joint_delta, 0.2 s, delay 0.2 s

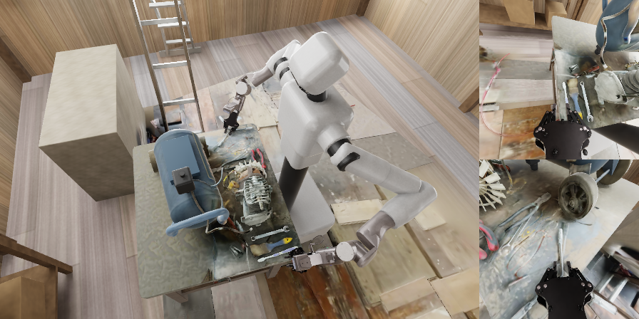R joints -66 50 28 -111 24 4 33, 242 -348 13, 51 44 -74, 66 -75 0, 24. L joints 69 37 -56 -123 -50 42 -36, 250 431 126, 60 -30 -74, -17 -95 25, 24. Camera 515 597 1221, -19 -52 -84, -94 34 0

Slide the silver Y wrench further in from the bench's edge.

R506503492507502499500476 L500500500500500500500501
